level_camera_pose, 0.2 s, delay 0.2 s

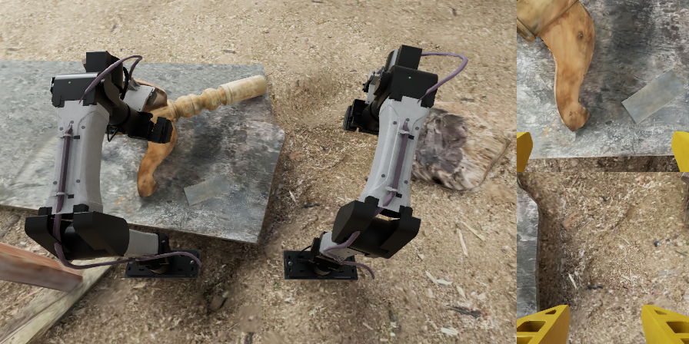R 263 542 439, 4 91 40, 98 5 -20, 47. L -287 561 435, 5 93 36, 98 1 -18, 94. Camera 838, 0 87 49, 100 0 0
R566636360504591540598505480047 L428640359505593536598501482094

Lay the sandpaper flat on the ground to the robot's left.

R590641363511594531565517426046 L447662358506599512570505429094
